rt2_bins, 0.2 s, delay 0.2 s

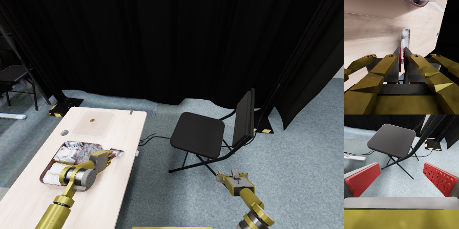R 430 -291 58, 71 -1 -70, 2 -100 4, 83. L 537 340 42, 66 -12 -74, 73 -15 67, 4. Base. Camera 60 -2 890, 69 0 -73, 0 -100 0

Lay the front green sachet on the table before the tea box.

0 128 128 128 128 128 128 0 120 130 131 128 128 128 207 128 128 128
